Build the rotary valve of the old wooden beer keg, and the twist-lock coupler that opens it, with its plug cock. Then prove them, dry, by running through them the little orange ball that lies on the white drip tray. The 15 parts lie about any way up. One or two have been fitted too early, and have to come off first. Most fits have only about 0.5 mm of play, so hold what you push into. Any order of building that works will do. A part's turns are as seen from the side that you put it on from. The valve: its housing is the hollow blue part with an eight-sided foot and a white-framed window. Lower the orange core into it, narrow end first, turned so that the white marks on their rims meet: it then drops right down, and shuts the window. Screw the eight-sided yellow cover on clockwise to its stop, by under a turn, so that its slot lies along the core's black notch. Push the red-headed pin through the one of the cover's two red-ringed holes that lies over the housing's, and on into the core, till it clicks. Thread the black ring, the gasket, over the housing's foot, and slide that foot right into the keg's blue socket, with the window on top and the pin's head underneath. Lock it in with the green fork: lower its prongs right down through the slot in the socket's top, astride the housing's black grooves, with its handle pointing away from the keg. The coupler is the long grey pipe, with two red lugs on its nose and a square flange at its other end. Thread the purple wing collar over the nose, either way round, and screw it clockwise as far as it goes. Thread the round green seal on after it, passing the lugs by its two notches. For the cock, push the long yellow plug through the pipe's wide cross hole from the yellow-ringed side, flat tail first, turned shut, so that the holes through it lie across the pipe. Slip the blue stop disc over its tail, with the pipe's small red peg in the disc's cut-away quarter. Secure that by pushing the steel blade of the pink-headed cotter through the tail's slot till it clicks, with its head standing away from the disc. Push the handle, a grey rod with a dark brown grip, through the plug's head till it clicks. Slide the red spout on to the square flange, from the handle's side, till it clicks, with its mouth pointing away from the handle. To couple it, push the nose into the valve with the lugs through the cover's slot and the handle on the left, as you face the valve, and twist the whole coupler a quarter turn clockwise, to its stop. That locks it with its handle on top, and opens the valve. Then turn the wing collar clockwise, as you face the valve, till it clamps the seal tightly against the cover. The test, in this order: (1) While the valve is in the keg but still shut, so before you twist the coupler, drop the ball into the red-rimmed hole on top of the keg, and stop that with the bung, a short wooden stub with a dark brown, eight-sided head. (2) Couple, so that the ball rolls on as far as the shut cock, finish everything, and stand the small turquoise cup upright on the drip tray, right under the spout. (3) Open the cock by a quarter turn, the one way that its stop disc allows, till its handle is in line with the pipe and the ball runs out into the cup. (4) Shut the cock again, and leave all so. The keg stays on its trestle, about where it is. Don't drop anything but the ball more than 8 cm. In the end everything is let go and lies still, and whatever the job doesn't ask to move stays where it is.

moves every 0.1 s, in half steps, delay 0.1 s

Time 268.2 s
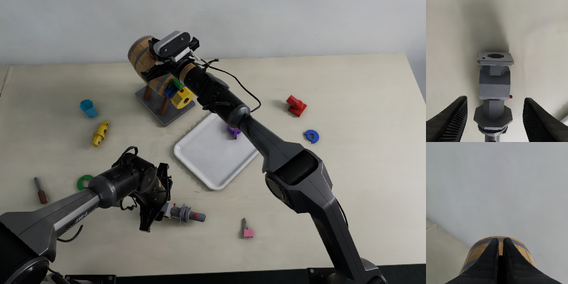C564 R463648394433506574574501567006 L468696303507600498524500597053

R501516502
R501516502
R501516502
R501516502
R501516502
R501516502
R501516502
R501516502
R501516502
R503504501
R504490500 L499500498500498500500
R506476498497502499500
R507462497
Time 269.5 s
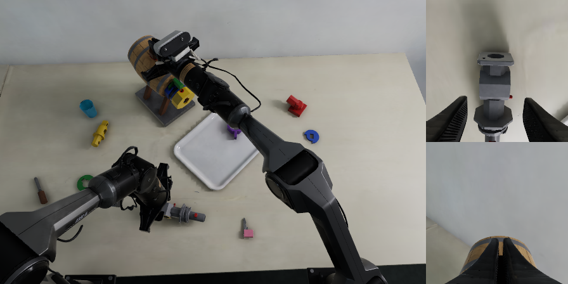C564 R463648394432506573574502568006 L468696303507600498524500597053

R527442486501508493540
R547424478505514487540
R545420478508512488540
R556408474512512488533
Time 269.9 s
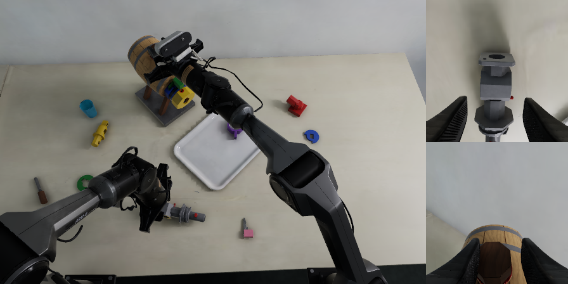C564 R467649392437515576577499564045 L468696302507600498523500597053

R568398466513514486519
R569392464515514485506
R576388465519514483500
R580386463518514481500
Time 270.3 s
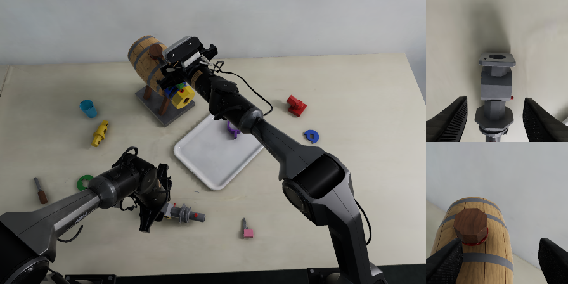C564 R477652389447527580581488558071 L468696302506600498523500597053

R571390467518512486500
R571408472515510485500
R573422473511510484500
R568426477509510485500
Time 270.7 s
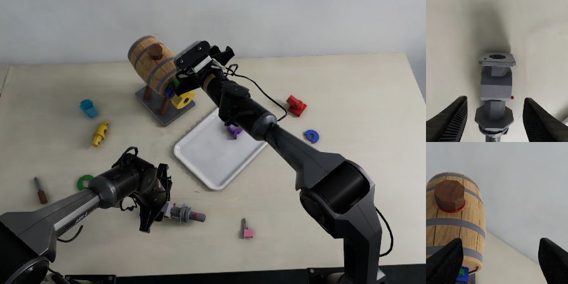C564 R489652384458535584581474552071 L468696302506600498523500597053

R569436479505510487500
R567444480503508488500
R564448481502506490500
R559456481500506489500
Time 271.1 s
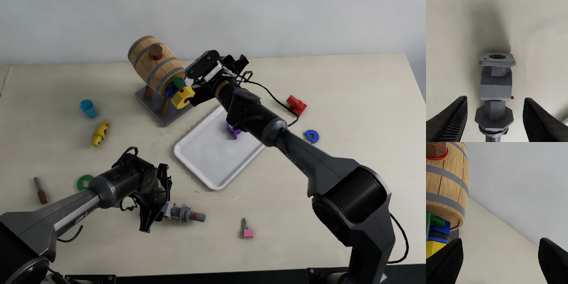C564 R500658380469547583579464550071 L468696302506600498523500597053

R555460481498504490500
R551462482497502493500
R547468482494500496500
R542474482492500497500
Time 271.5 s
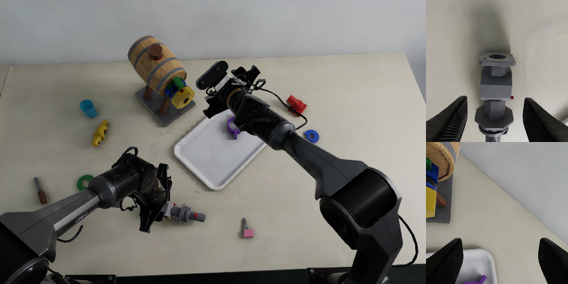C564 R510668375478560577575460553071 L468696302507600498523500597053

R537474484492500497500
R532478484491498499500
R528482484490496502500
R522486486489496505500
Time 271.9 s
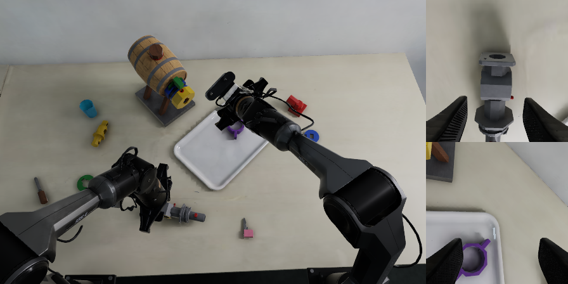C564 R517679370484573567571462559071 L468696302507600498523500597053

R517490488487496510500
R511498491485496515500
R508498494487496516500
R504500498489498520500
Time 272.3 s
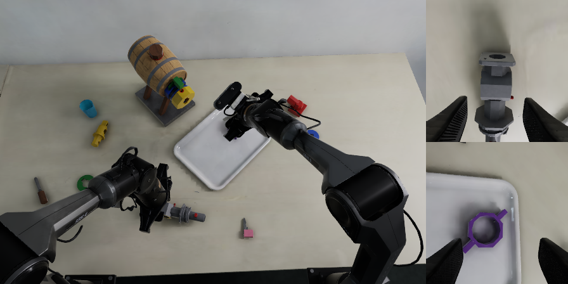C564 R521687364484582554569470566071 L468696302507600498523500597053

R499494507492500521500
R496486515495500524500
R493472520501502522500
R492464527505504522500
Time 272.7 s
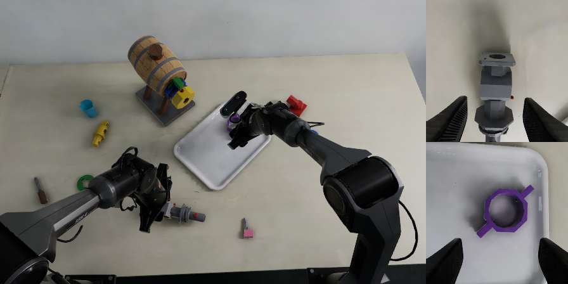C564 R524699359478590539570487570071 L468696302507600498523500597053

R493460534509506520500
R492458538511506521500
R492454538512506519500
R493450540514506518500
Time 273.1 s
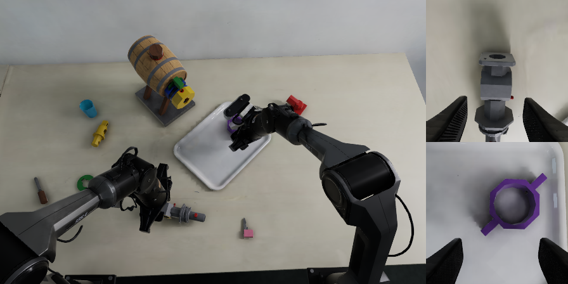C564 R524704358473591532572497569071 L468696302507600498523500597053

R493446544516506517500
R495448544516506517500
R495448544516506517500
R493442544519506514500
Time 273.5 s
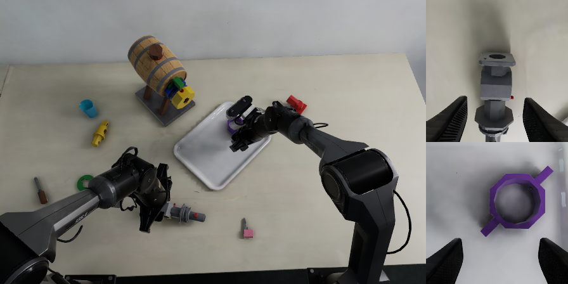C564 R524707358469590529573503568071 L468696302507600498523500597053

R494436546520506511500
R494432546521504508500
R494432546521504508500
R494430546523504508500
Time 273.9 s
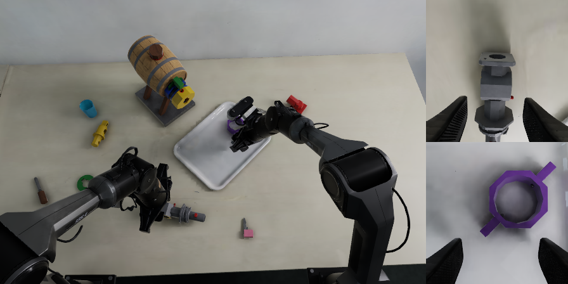C564 R524708358468590528574505567071 L468696302507600498523500597053

R494428546523504508500
R494434542521504508500
R495448533516502506500
R497472519510502502500
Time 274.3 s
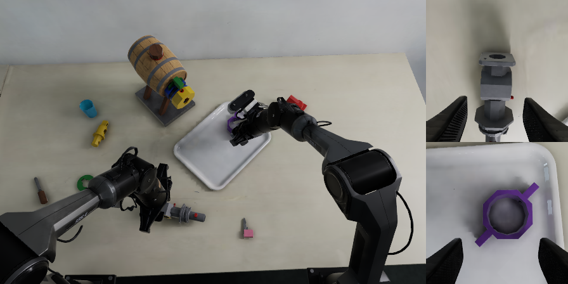C564 R523702362466587535575503567071 L468696302507600498523500597053

R500490504
hold
hold
R500504496
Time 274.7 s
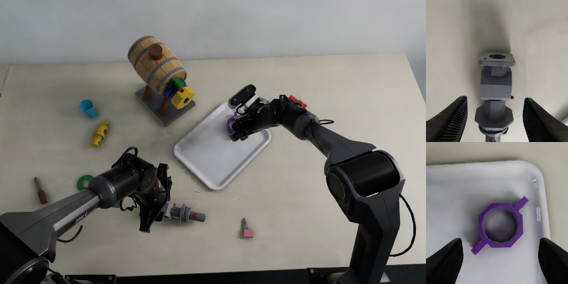C564 R523699364465586538575501566071 L468696302507600498523500597053

R500504496
R500504496
R498504496
R498502496
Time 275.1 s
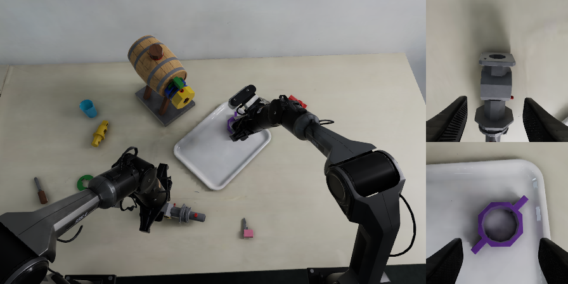C564 R523700364466586538575501566071 L468696302507600498523500597053

hold
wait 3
R491518510 L503522501
R483530516 L503540501
R481538521 L505550502
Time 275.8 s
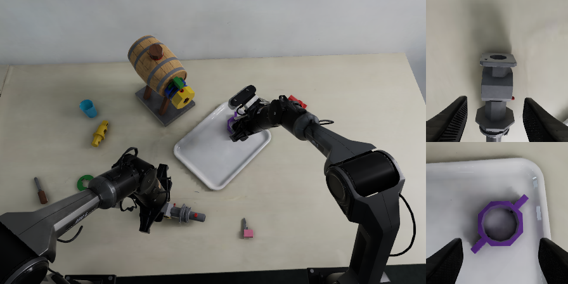C564 R523700364466586538575501566071 L468697302506600498523500597053

R484536518 L503544501
R487530516 L504536500
R487524516 L504532498
R489522516 L503530497
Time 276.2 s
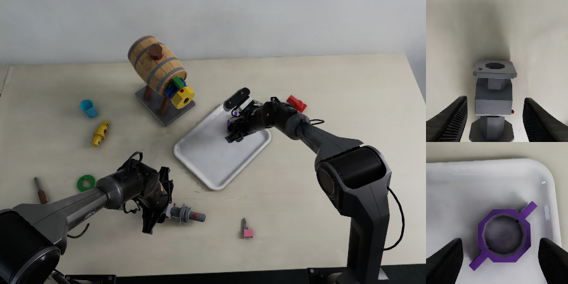C564 R520706366466586537574500567071 L468703303506600499523499597053

R490522513499500503500 L503528497
R490520513 L503526497
R490520511 L503526497
R490520513 L503526497
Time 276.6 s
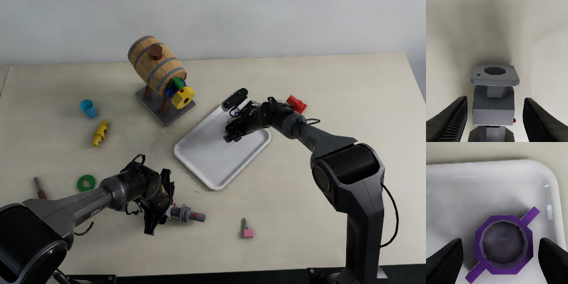C564 R519708367466586537575501566071 L469707303506600499523499597053

R491516510 L503522497
R492512508 L501516497
R493508505 L500512496
R495506504500498500468 L500510496496502500467
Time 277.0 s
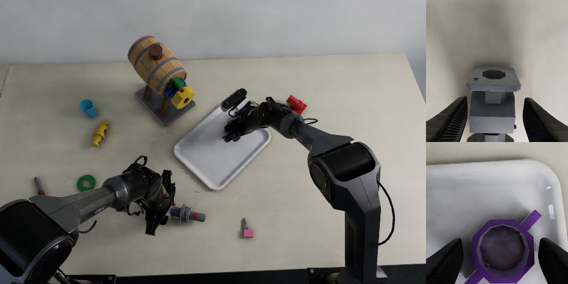C564 R519710368466586537575501566071 L469709303506600500523499597053

R495506504500498500468 L500510496496502500467
R495506504500500500481 L498508494496500502482
R499506503500500500488 L498508496498498501488
R500506500500500500488 L498508496498498501488
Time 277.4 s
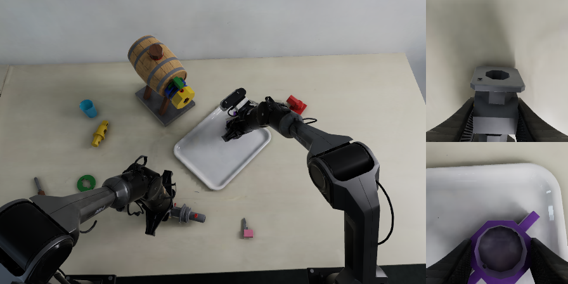C564 R518710369465586538575501567052 L469709303507600499524499597034

R500506500500500500488 L498506496498500501488
R500506500 L498506496
R499506498 L498506496
R501506497 L498506496
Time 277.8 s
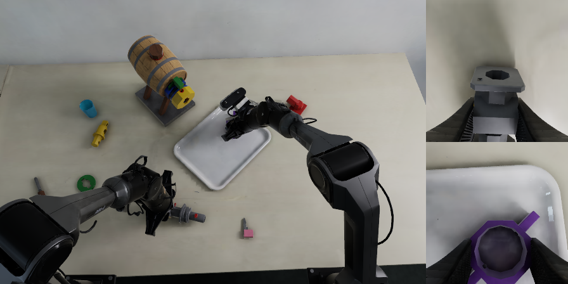C564 R518710369465586538575501567052 L469709303507600499524499597034

R501504497 L498506496
R501504497 L498506496
R501504497 L498506496
R501504497 L498506496
R501504497 L498506496
R501504497 L498506496
R501504497 L498506496
R501504497 L498506496
R501504497 L498506496
R501504497 L498506496
R502484499 L498506496
R502466499 L498506496
R507450482506504498490 L498506496
R514434466513508494490 L498506496
R519416463531508495490 L498506496
R516404471546506500490 L498506496
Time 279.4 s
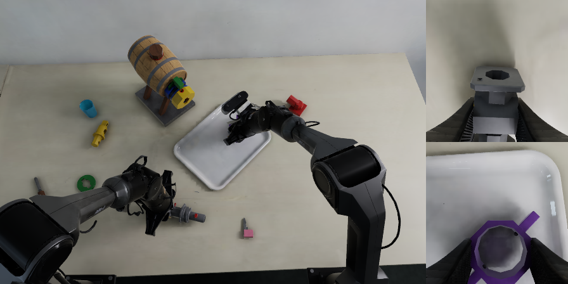C564 R521707364469587539576498565052 L469709303507600499524499597034

R508394483554502505490 L498506496
R499388494555498511490 L498506496
R489378500555492516490 L498506496
R484374503554488518490 L498506496
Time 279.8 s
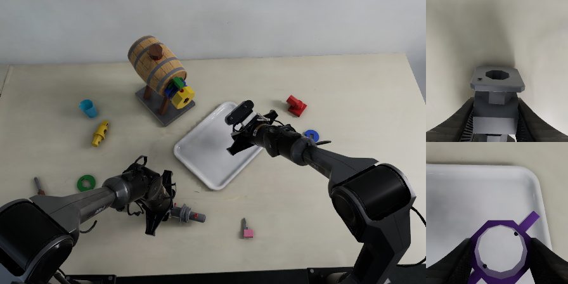C564 R522696359469575559576482563052 L469709303507600499524499597034

R476372500551484522490 L498506496
R470374496547480523490 L498506496
R475400498536484517490 L498506496
R476400495534484518490 L498506496
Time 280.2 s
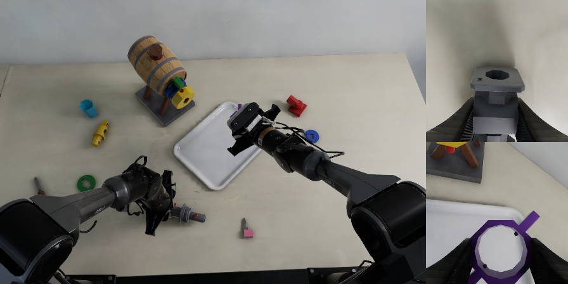C564 R520684358459558570573474564052 L469709303507600499524499597034

R475394491534482518490 L498506496
R480406493529484516490 L498506496
R478400490531482517490 L498506496
R478396484531480517490 L498506496
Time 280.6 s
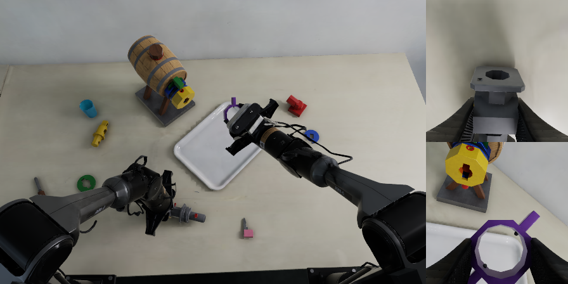C564 R515672356447543573567469567052 L469709303507600499524499597034

R482406484529482516490 L498506496
R478402479531480515490 L498506496
R477398471531478515490 L498506496
R481408476527480512490 L498506496
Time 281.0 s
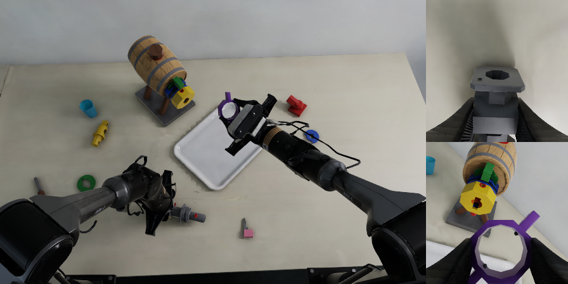C564 R511663353438532571562465570052 L469709303507600499524499597034

R480406469529478511490 L498506496
R479402461531474511490 L498506496
R484414468526478510490 L498506496
R483414461526476510490 L498506496
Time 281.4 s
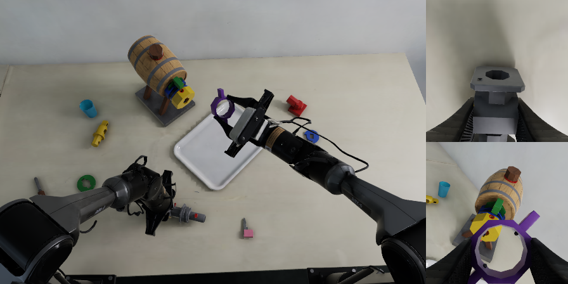C564 R507652348426518565553458573052 L469709303507600499524499597034

R483410455527474508490 L498506496
R483412451529474507490 L498506496
R484416453528474505490 L498506496
R490426461526478504490 L498488496
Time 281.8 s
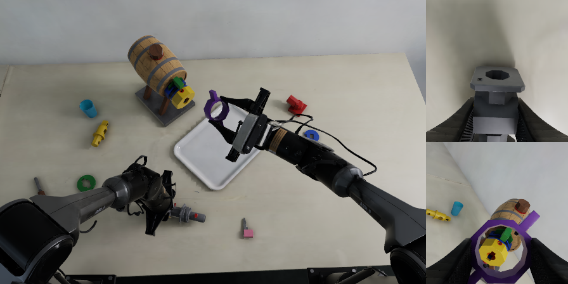C564 R504645342418511556545451575052 L469709303507600499524499597034

R492434466523482503490 L497468499
R494438470520484502490 L502440506504500494490
R496440471519486503490 L506414515510500487490
R499446478517490504490 L511418519513500486490
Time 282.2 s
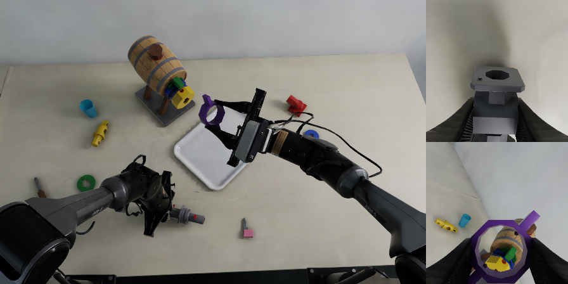C564 R501639335411507546534443575052 L469706302507600498524500597034

R500448480516492502490 L512414528517502479490
R500450480516492502490 L513408529521502473490
R501450482516492502490 L513410531523502473490
R500450480516490502490 L512404534524502470490
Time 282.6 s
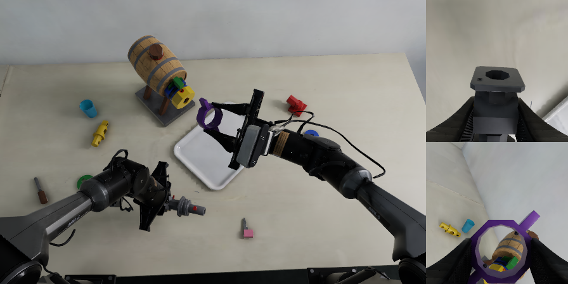C564 R500637332409506541529439574052 L470695305518598505523491597034

R501450478516490502490 L510400537526504469490
R502452480516492502490 L507408536525504472490
R502454480516492502490 L507408541528506473490
R502456480515492500490 L507406547528506473490
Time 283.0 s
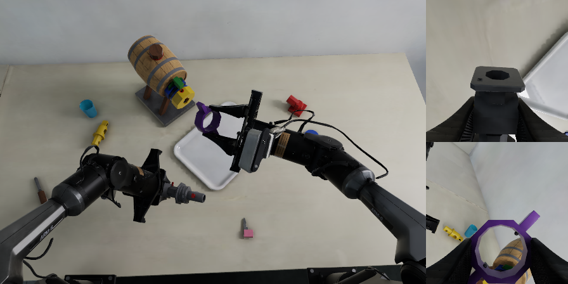C564 R499635329407505535524435572052 L471683310532594515521478595034

R502456480515492500490 L505410548528506473490
R502458480517492499490 L506410554528506475490
R502458480517492499490 L505408561531508476490
R503458481517492499490 L505408563531508476490
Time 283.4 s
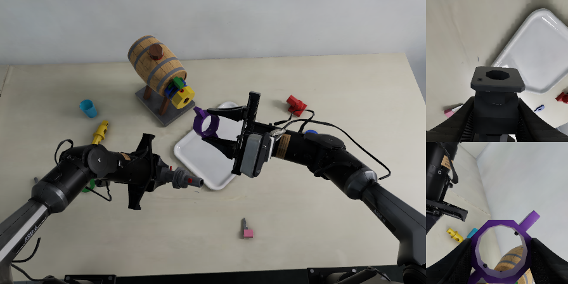C564 R499634326405506531519432571052 L471675316543587522520467592034

R502458475521490498490 L504410564534508477490
R499460468524488494490 L504412564533508479490
R502462475520490496490 L502422556530508483490
R503464486515496500490 L501430548527506486490
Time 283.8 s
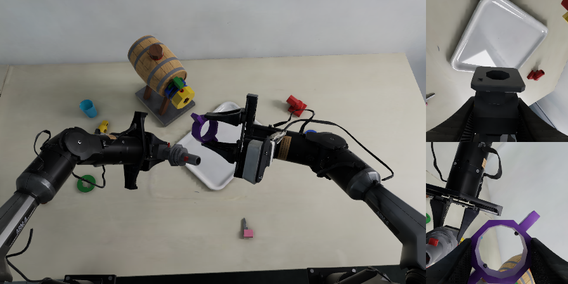C564 R498633323404507526512427567052 L472664327554577533517451585034

R503466492510498502490 L500436541526506489490
R505466496510500502490 L501436537524506490490
R505466496508500503490 L500434535524506490490
R506466498509502505490 L499432533525506492490
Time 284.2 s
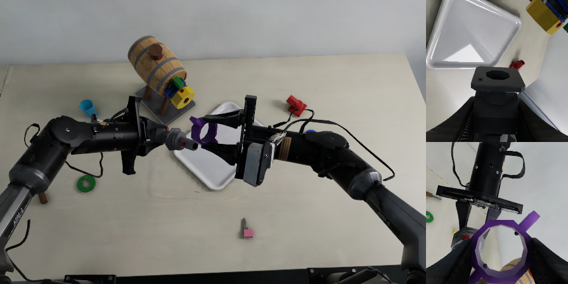C564 R498632321403509523509425565052 L471656335560568541516440578034

R506472498506502504490 L499432533526506491490
R504482500 L498432531526504491490
R503490503 L497432529527504493490
R502496504 L497432528525504493490
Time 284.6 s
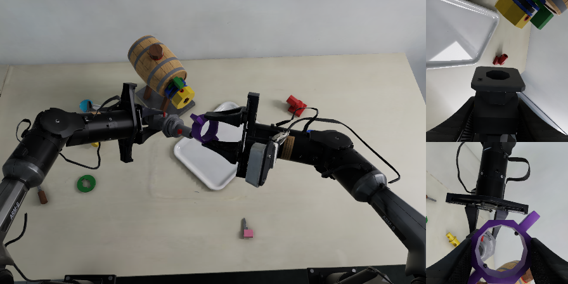C564 R498629321403506523510422562052 L471649340564561547514431571034

L497444519520504496490
L498456510514502496490
L501468502510502498490
R491504495505496496490 L501470502508502499490
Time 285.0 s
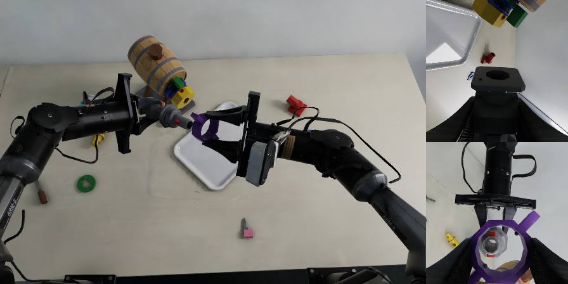C564 R499628321403506524510423562052 L470645344565557551513426566034

R485506491509492492490 L502472499508502499490
R479510496509492492490 L502472499508502499490
R477516503506494493490 L502476499506502499490
R478522510503496497490 L501480497
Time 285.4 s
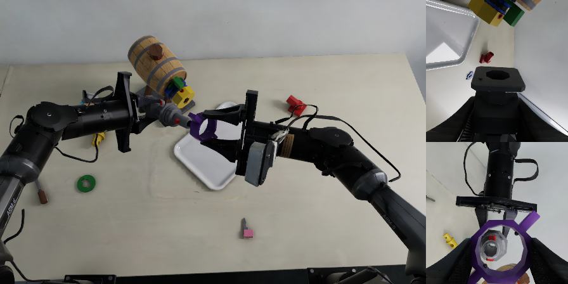C564 R498627321403507522508420560052 L470644344566556551513425565034

R481522512 L499484498
R482520514 L499492498
R482516514 L499496498
R484516513
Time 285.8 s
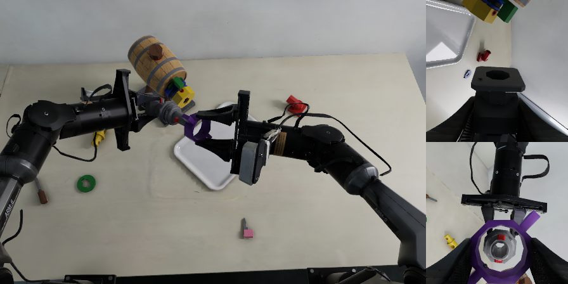C564 R495629322402507520506419559052 L470642344566555552513424563034

R490514511
R493512509
R495512509
R494512507
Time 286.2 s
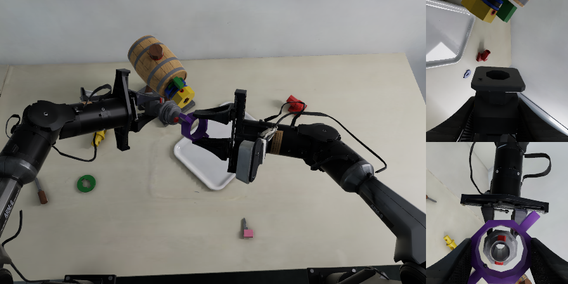C564 R493629322402507519506419559052 L470641344566554552513424563034

R494514507
R494514507
R496510506
R499506503
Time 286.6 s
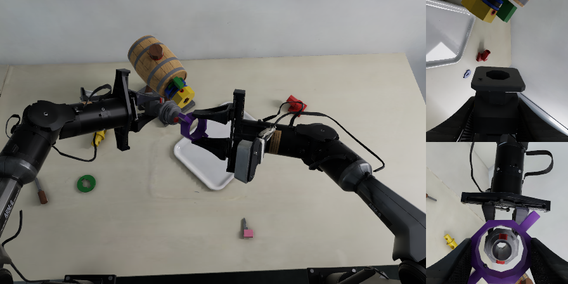C564 R493630323402508520506419559052 L470641344566554552513424563034

hold
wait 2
R491504510
R485508520503498501490
R478510525
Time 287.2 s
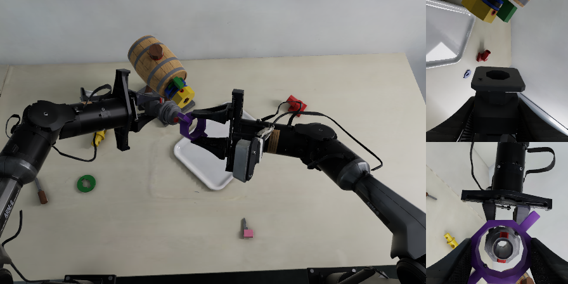C564 R492631324402508520505419559052 L470641344566554552513424563034

R478508520
R480506515
R488502507
R490502507
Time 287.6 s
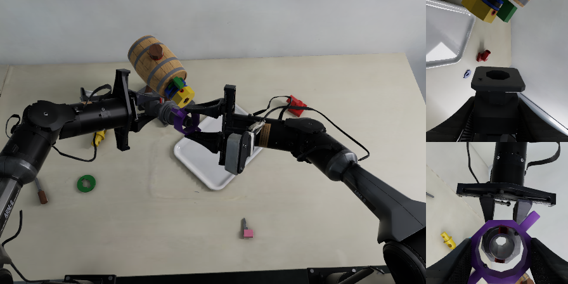C564 R489633328402508520505419558052 L470641344566554552513424563034

R490502507
R490502511
R488502512
R489502509
